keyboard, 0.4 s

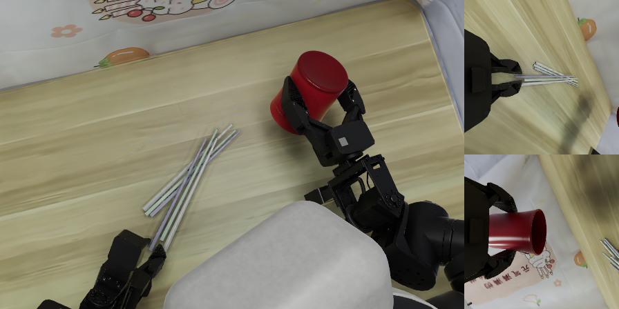R 125 922 332, -40 4 92, -81 -48 -33, 88. L -150 1111 50, 25 83 50, 90 -1 -44, 16. Camera 1123, 0 98 20, 100 0 0

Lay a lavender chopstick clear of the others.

R> x20 L> d3 w5 x2
